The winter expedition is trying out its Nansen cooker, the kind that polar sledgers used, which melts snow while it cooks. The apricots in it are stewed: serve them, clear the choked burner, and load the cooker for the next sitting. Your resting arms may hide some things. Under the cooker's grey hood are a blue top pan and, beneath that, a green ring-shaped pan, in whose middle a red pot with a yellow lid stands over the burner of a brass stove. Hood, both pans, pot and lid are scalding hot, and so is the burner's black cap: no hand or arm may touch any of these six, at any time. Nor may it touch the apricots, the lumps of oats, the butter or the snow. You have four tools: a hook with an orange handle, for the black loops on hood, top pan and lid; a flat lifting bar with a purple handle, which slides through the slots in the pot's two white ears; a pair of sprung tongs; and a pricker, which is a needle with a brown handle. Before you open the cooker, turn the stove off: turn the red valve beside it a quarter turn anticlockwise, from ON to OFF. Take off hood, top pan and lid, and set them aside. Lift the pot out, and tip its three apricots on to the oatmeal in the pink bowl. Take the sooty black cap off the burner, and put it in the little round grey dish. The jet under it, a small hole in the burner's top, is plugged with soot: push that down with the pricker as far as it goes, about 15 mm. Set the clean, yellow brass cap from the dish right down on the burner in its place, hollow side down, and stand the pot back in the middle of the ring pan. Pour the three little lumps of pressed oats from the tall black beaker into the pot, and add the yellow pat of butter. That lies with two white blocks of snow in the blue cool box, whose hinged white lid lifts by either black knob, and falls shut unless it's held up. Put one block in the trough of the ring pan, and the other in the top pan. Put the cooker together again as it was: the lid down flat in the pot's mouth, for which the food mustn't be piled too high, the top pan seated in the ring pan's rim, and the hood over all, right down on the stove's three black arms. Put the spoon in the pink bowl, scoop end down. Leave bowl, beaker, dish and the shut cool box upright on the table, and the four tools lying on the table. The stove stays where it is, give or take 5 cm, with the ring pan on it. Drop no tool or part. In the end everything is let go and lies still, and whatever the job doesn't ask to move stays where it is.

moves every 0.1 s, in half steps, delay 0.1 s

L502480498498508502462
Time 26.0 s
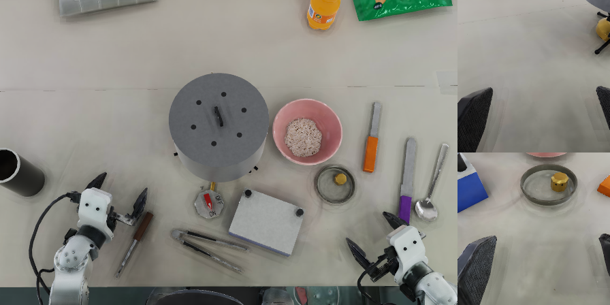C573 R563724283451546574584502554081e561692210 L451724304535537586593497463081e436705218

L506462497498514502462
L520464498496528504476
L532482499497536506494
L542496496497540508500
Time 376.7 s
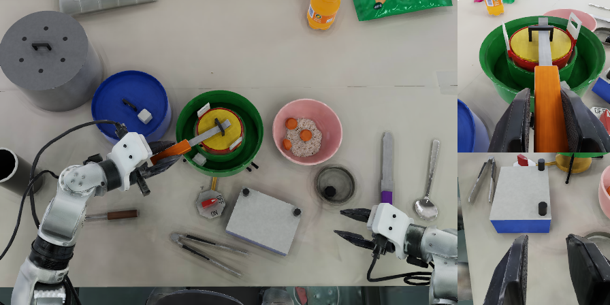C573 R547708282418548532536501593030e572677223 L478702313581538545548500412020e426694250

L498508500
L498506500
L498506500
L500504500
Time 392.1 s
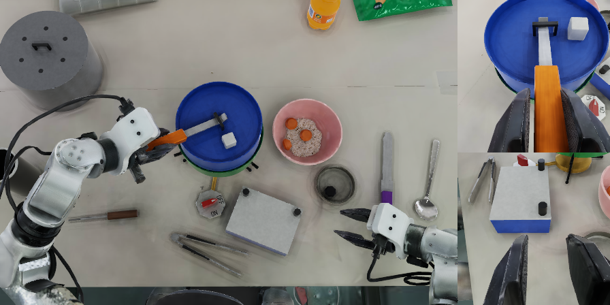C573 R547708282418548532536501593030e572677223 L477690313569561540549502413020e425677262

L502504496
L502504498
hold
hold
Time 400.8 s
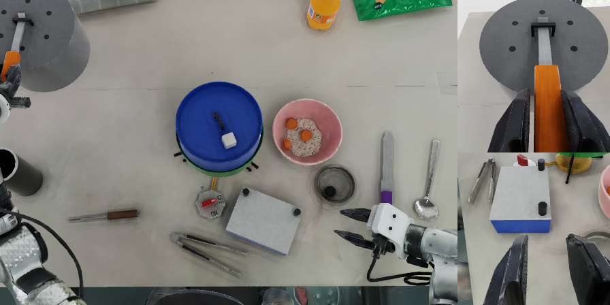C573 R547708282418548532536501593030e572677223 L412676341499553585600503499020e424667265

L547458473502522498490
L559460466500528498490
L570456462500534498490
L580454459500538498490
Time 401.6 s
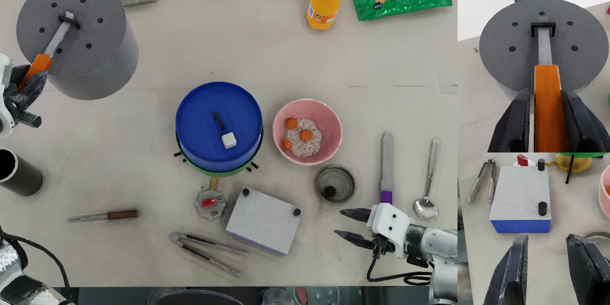C573 R547708282418548532536501593030e572677223 L433657329530550581593504464020e421659261

L559488472494528499490
L565488471494532497490
L556492474496528496490
L560498475496528498490
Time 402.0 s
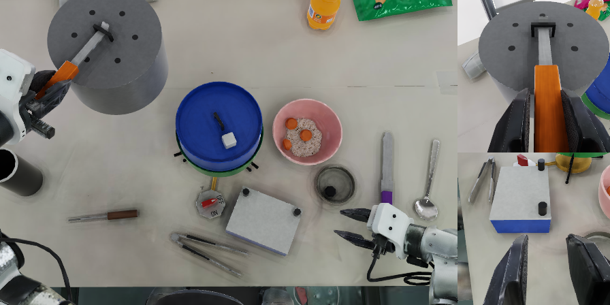C573 R547708282418548532536501593030e572677223 L444653324544551574585503447020e422656261

L567504473496530498490
L562502477496528496490e500494500
L564502477498528496490e502494502
L572502476498532496490
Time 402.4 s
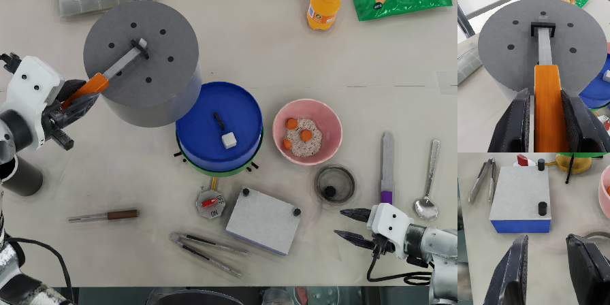C573 R547708282418548532536501593030e572677223 L454653319555552565575503434020e422655261

L562504481498528496490
L558502482498526496490
L555500484498524496490
L551500485498522496490
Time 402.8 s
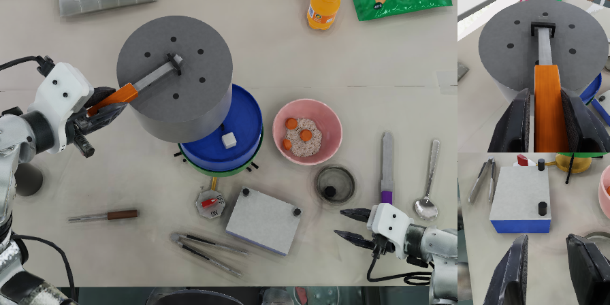C573 R547708282418548532536501593030e572677223 L465653316565552555563503423020e423655263

L539500490498518498490
L535500490498514498490
L533500492498514498490
L522500496496508496490e502490500
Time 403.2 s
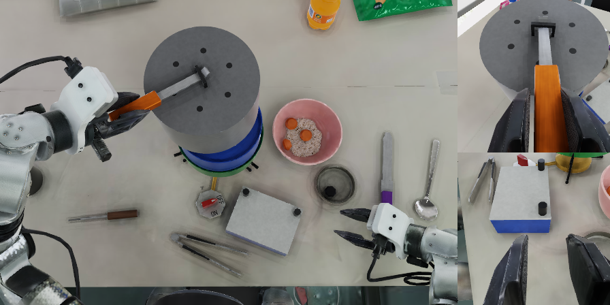C573 R547708282418548532536501593030e572677223 L472654314570553548554504416020e425655265

L516502496494506499490e502486498
L518504498492506501490
L518510500492506503490
L512506503494504501490
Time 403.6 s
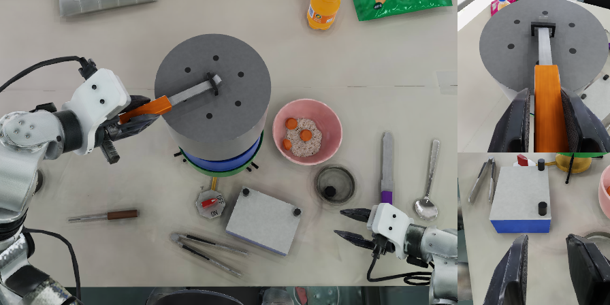C573 R547708282418548532536501593030e572677223 L475654312571555543550504413020e426653265

L507510505490500505490
L505510506489500511490
L501512506491498509490
L495512509492496505490
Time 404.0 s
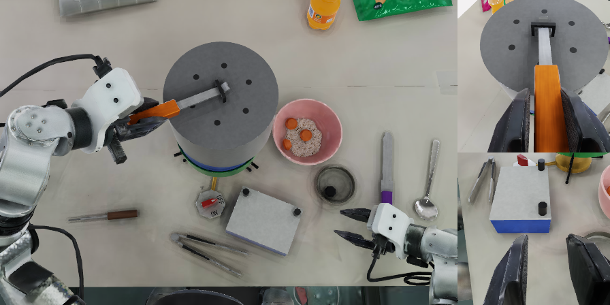C573 R547708282418548532536501593030e572677223 L477655312569561539547504412020e428651266

L497504506496496498490
L499500506
L501498506
L500498504
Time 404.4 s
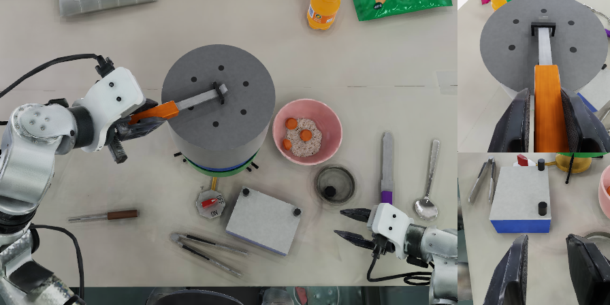C573 R547708282418548532536501593030e572677223 L477656312568563539547503412020e428650266

Le498494496
hold
hold
L504500498
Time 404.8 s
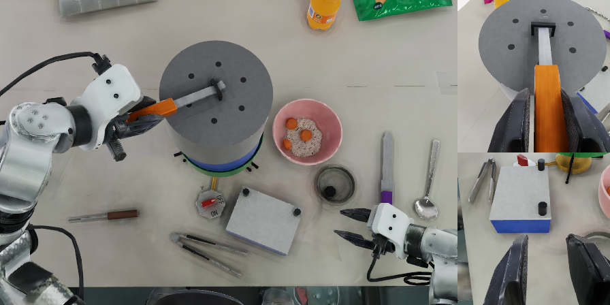C573 R547708282418548532536501593030e572677223 L476656313568562539549502413020e428650266

hold
hold
hold
hold
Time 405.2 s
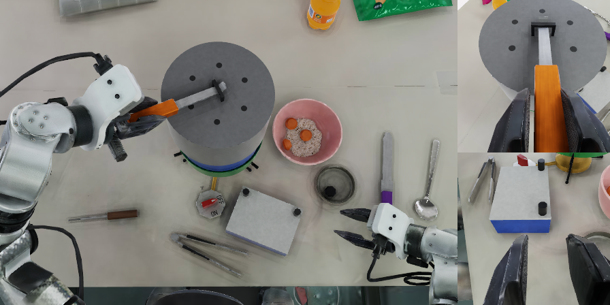C573 R547708282418548532536501593030e572677223 L477656313568562539548502413020e428650266

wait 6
L500500500
L498502500
L498506500
L500508500
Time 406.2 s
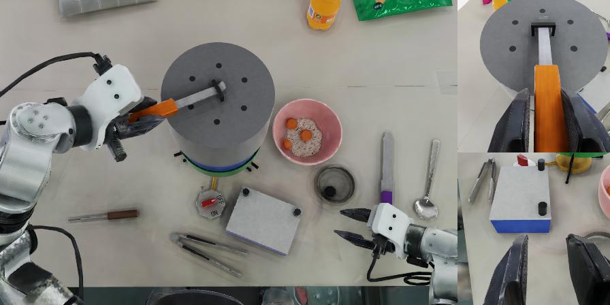C573 R547708282418548532536501593030e572677223 L476656313568562539549502413020e428650266

L500510500
L502508500
L502508500
L502508498
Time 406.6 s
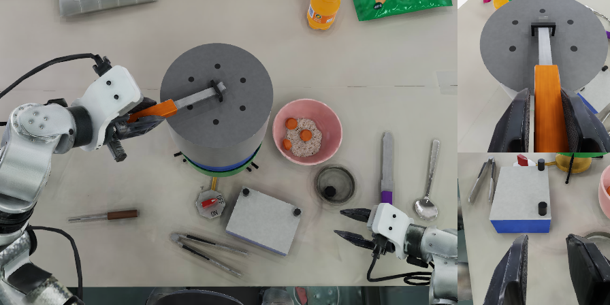C573 R547708282418548532536501593030e572677223 L476658313568562539549501413020e427651266

L502508498e493498491
L502510498e493498491
L502516500
L504520498
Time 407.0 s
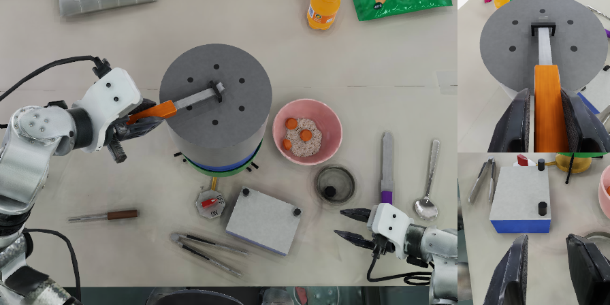C573 R547708282418548532536501593030e572677223 L476659313568562540550502413020e426650265

L502518500
L502514498
L504512498
L502512498
